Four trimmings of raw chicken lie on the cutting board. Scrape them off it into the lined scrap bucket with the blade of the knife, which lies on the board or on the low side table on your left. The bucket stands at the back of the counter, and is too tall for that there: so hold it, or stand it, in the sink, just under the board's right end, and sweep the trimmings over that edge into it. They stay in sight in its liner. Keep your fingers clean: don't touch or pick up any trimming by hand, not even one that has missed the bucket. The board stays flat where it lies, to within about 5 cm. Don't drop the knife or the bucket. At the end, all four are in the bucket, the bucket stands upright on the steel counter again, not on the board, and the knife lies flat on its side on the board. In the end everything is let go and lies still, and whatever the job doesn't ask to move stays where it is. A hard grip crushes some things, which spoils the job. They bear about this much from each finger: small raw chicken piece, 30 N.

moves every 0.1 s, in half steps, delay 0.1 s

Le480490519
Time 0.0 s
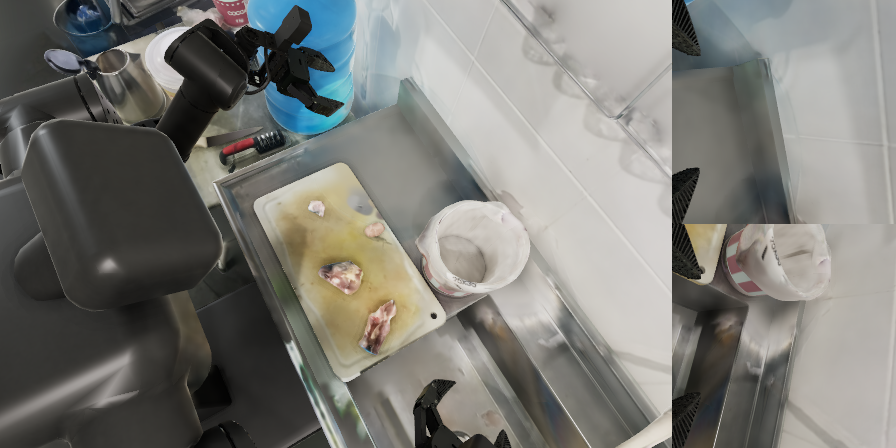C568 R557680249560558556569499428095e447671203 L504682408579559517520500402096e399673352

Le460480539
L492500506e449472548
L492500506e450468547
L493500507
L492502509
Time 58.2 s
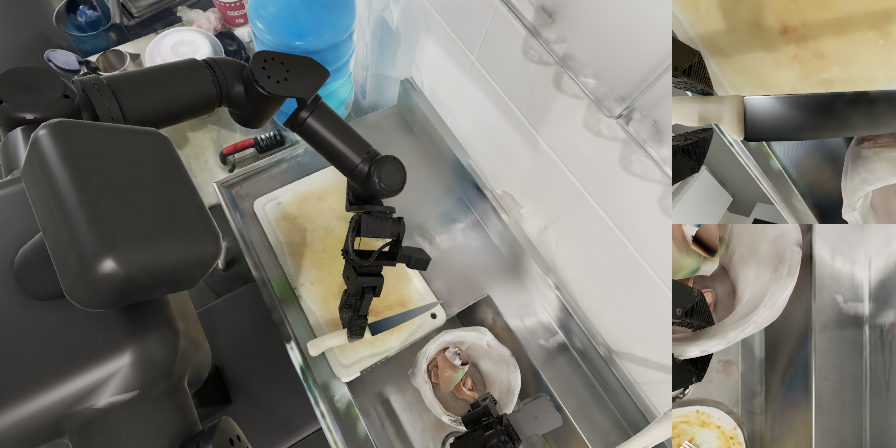C568 R580730244543587522546500411009e505631174 L501719279479573435524439425032e465633364

R523428510 L485498535510508501490
R518430510 L484500536514510502490
R523426513 L485500538514508502490
R524426516 L482500541516510501490
R522426520 L480502546516510501490
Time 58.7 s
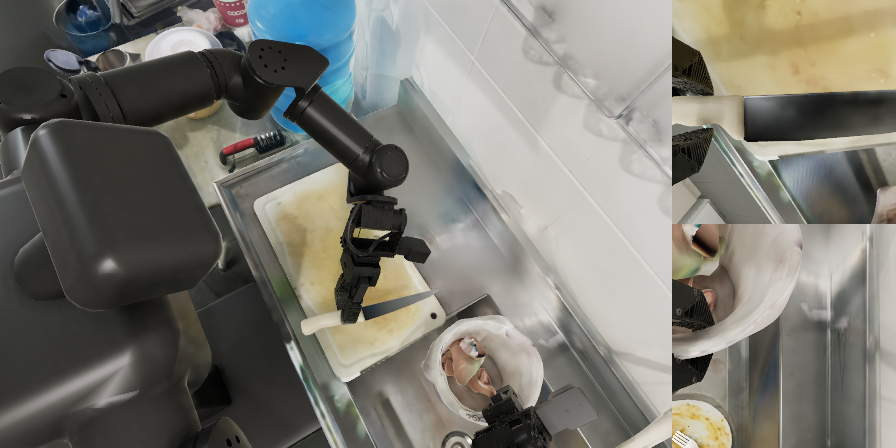C568 R584713247543587522546500411009e507627174 L498719288474580446519449416032e464630367

R521438519 L485502538513510501490
R517446532504500498492 L483502543516510501490
R509454543 L480502552520512502490e498488509
R507466560 L479500559523514502490e498488511
R504480571504500501492 L477500555520514502490
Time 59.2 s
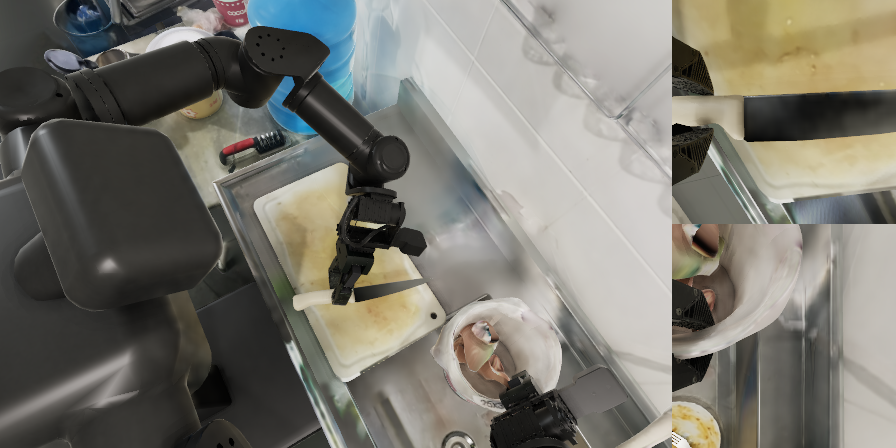C568 R587700254544587523546500411009e511627178 L493719300469587461511463408032e465626369

R494494578506500503492 L477500555520512502490
R494500578506500503492e516544552 L476502559520512502490
R494502578506498503492e514544556 L478502558520514502490
R492502581506498503492 L476500559521514500490
R493500580506500503492 L476500559523514502490
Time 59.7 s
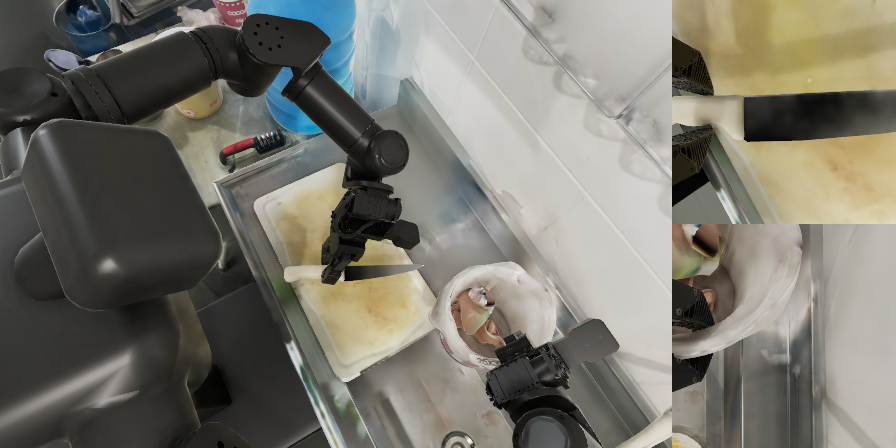C568 R586699272542587525546504411009e516636190 L488719314465592481500480402032e465621371

R493502580506500503492 L478500558521514503490
R493502580506500503492 L479504556520512502490
R491500578 L477506555518512500490
R491500578506498503492 L479518551516510501490
R493502580506498503492 L481528545511506502490
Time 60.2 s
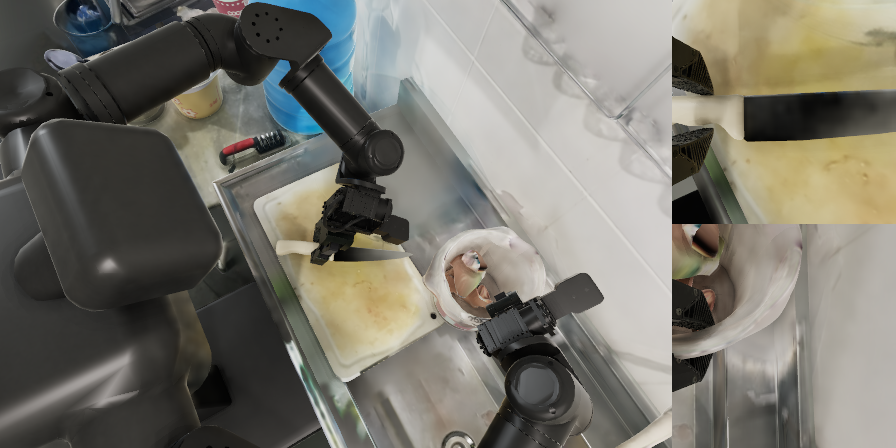C568 R584699290541587528545508411009e519642204 L483720328463593501489497401032e465618373

R491508576 L479540538506502503490
R487512574504500501492 L481548534
R483526560 L486542522
R484538545 L489534512
R489538525 L495528506
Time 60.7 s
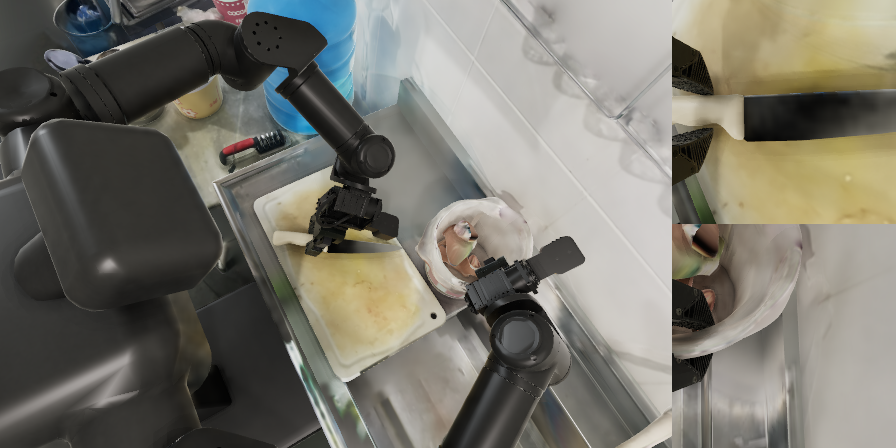C568 R582703306540586531545511411009e520645215 L480729335463593505487500401032e463622373

R491536510e488518516 L496526502
R496520502499500501536e492512509 L497516500500500500523
R494510500500500503536 L497508500500502500523
R494508497499498501530 L499502501500500500521
R496508496497498500513 L497502500500500500510
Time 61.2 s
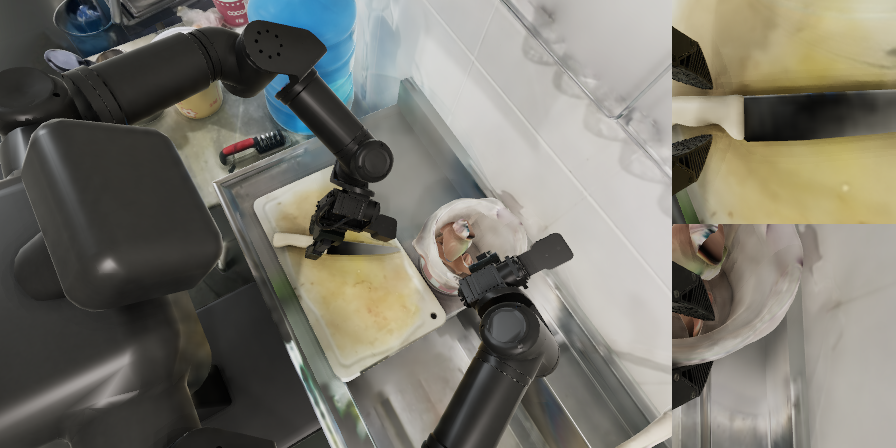C568 R581707309540586532545512412035e518648218 L479733336463593505487500401048e463625372

R497508495 L497502500
R498510493 L497504503
R498508496 L497502503
R498506496
R487474488 L499472504
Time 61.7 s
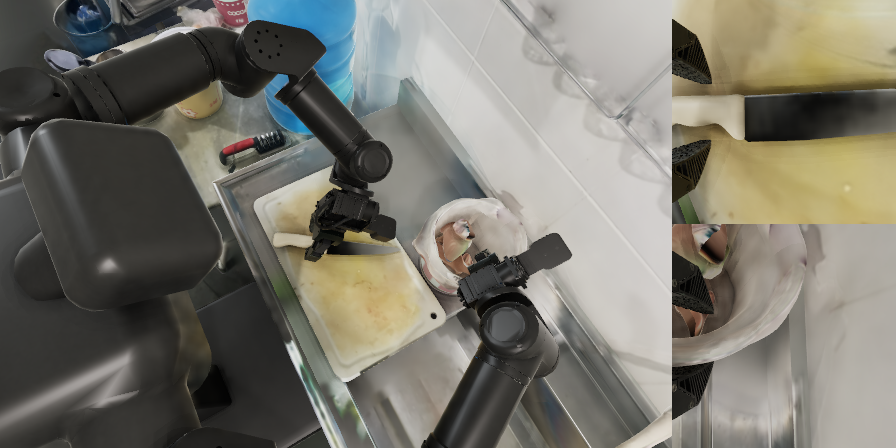C568 R581708309540586532546511412042e518647218 L479733336463593505487500401054e462624373

R475444477 L496444507
R473426476 L501430511
R472428475 L499428513
R472428475 L499428513
R472428475 L499428516
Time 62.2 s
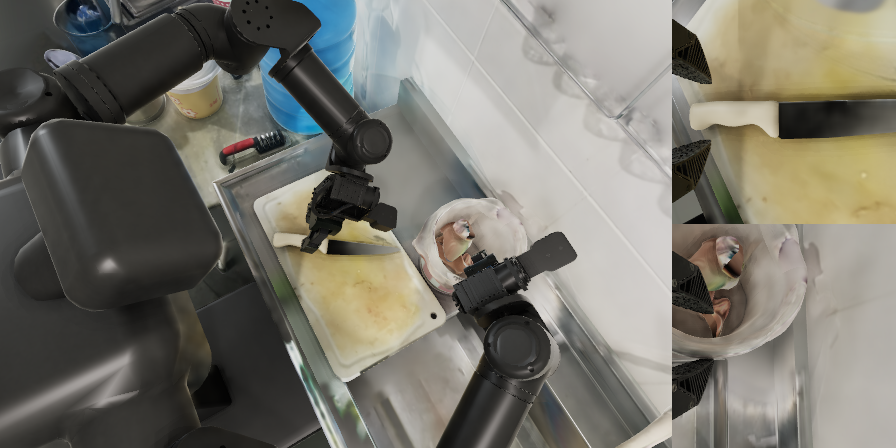C568 R574694304539587531546511412042e518646213 L478719337462592504487499401054e460616378

R486456485 L502458510
R497486495 L503486505
hold
hold
hold
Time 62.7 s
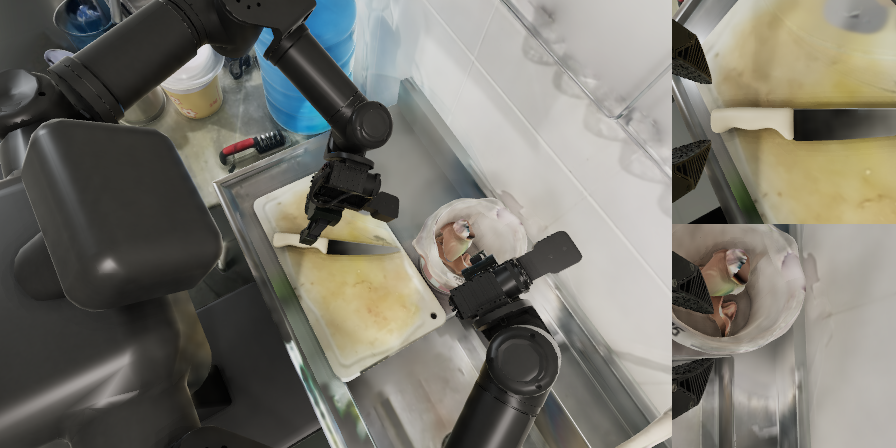C568 R572687301539586531546511412042e518645209 L478712338463593505487500401054e459611380

hold
hold
hold
hold
hold
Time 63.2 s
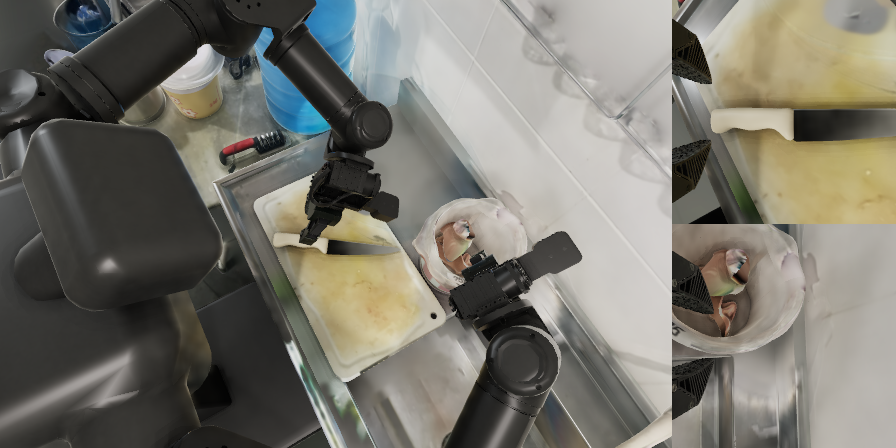C568 R572686301540586531546511412042e518645209 L478712338463593505487500401054e459610380

hold
hold
hold
hold
hold
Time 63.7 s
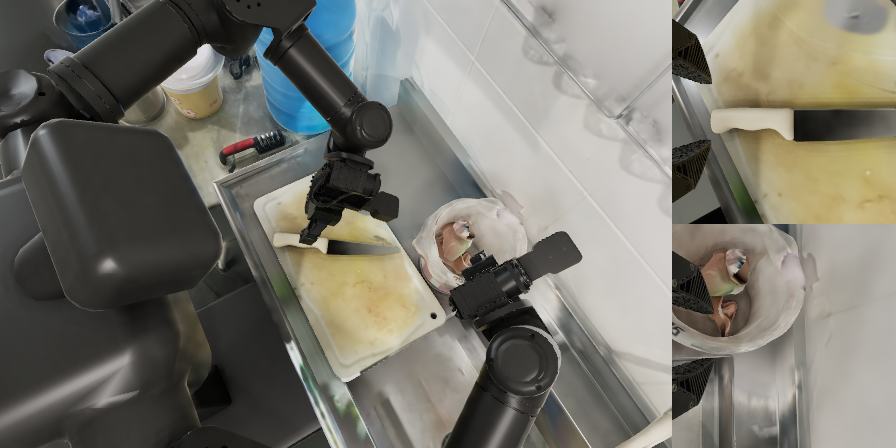C568 R572686301540586531546511412042e518645209 L478712338463593505487500401054e459610380

done
